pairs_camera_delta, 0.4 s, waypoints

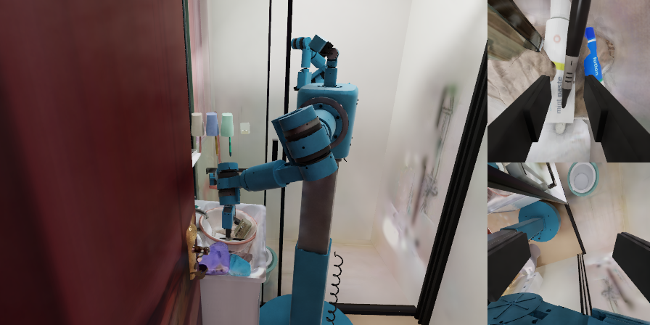R 322 -333 1598, -2 95 30, 40 -27 88, 72. L -75 351 1459, -3 93 36, -9 35 -93, 30. Camera 795, 0 -94 -34

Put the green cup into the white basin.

R: position x=+0 y=+0 z=+0 | L: position x=-52 y=-149 z=+25 rotation rx=+9.5 ry=+10.1 rz=+9.2 grip=-1
